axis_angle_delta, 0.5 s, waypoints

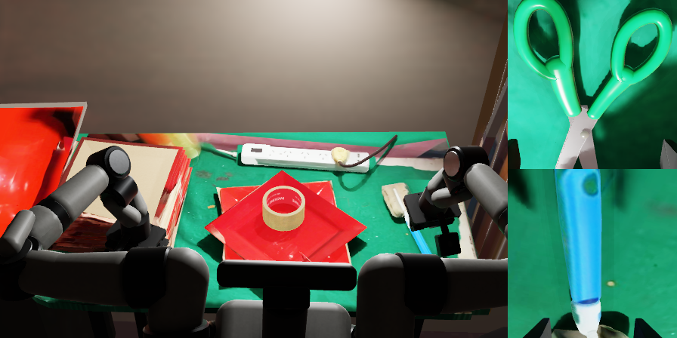R 451 -295 60, 27 6 -96, -26 97 -1, 37. L 342 285 45, -4 3 -100, 38 93 1, 63. Camera -596 20 1227, 72 3 -70, 3 -100 0

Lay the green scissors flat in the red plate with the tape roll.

right position: 0.0 0.0 0.0; gripper: 3.9
left position: -0.7 0.3 -3.5; rotation: -0.53 -0.62 0.58 0.9; gripper: 6.8
